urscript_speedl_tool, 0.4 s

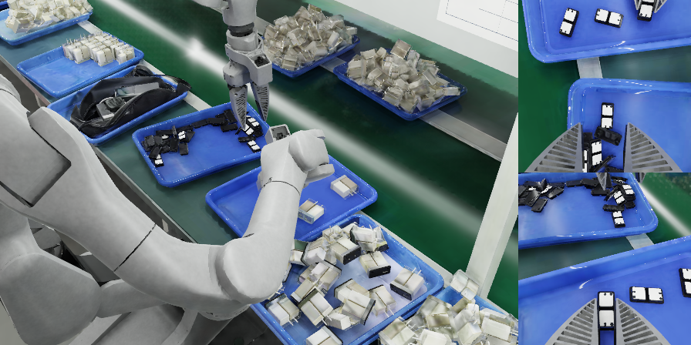R 13 880 1014, -21 76 62, 95 0 32, 18. L -23 817 1199, 8 100 2, -86 8 -50, 49. Camera 910, -1 64 77, 100 1 0

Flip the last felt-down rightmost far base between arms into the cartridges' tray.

speedl(in_tool([-0.001, 0.002, 0.000, 0.00, 0.00, 0.00]), a=5) # right
rq_move(230) # right
speedl(in_tool([-0.003, 0.002, 0.038, 0.00, -0.01, 0.03]), a=5) # left
rq_move(150) # left
